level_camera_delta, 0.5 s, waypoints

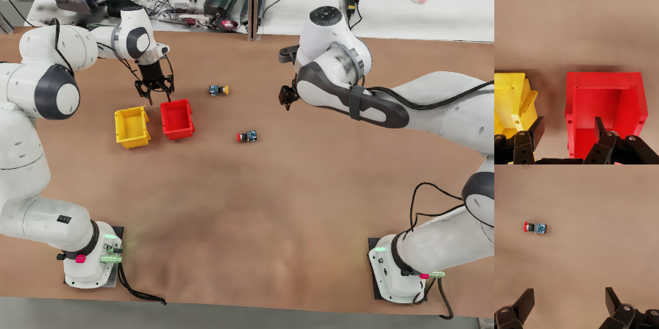R 169 876 579, -1 100 1, 96 0 29, 86. L -337 1106 745, 8 93 -37, 98 0 21, 66. Camera 1200, 0 92 39, 100 0 0

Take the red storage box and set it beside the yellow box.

R500500500500500500501 L497439509500500500521
